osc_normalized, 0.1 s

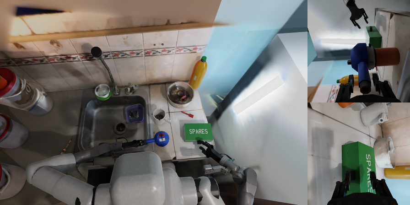R 219 -339 242, 73 53 -43, 53 -4 85, 41. L 261 8 266, 9 -100 0, -2 0 -100, 40. Camera 42 -45 1238, 45 -2 -89, -8 -100 -2

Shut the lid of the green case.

[0.000, 0.000, 0.000, 0.000, 0.000, 0.000, -0.18, 0.002, 0.020, 0.002, 0.000, 0.000, 0.000, -0.10]
